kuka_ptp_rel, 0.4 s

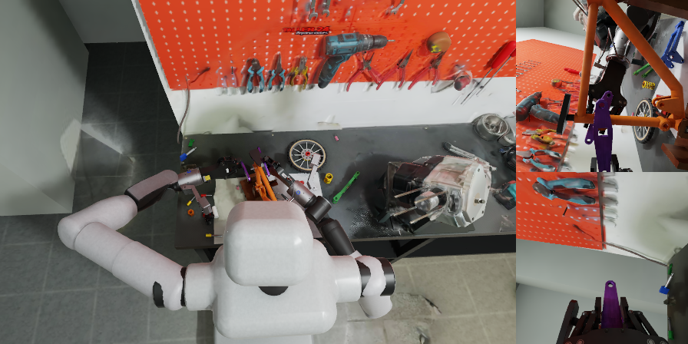R joints -8 21 -18 -113 103 19 3, 442 -7 208, 70 70 16, 19 4 -98, 25. L joints -81 59 120 -92 18 -38 36, 435 76 191, 31 -95 1, -23 -9 -97, 20. Camera -117 42 1152, 47 -3 -88, -5 -100 1

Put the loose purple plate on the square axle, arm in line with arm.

R: PTP_REL {A1 0.19, A2 -0.42, A3 -0.42, A4 -0.07, A5 -0.33, A6 -0.24, A7 -0.34}
R: GRIP(0.0)
L: GRIP(6.1)
